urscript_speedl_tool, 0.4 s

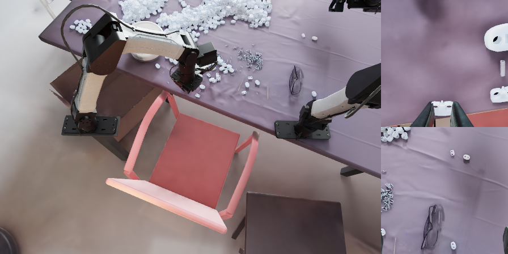R 469 494 577, 2 87 50, 100 -1 -3, 98. L -14 794 477, -1 100 -1, 80 0 -60, 15. Camera 812, 0 93 37, 100 0 0

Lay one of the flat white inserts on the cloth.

speedl(in_tool([0.000, 0.000, 0.000, 0.00, 0.00, 0.00]), a=5) # right
rq_move(0) # right
speedl(in_tool([-0.003, -0.005, 0.014, 0.04, -0.01, -0.05]), a=5) # left
rq_move(233) # left
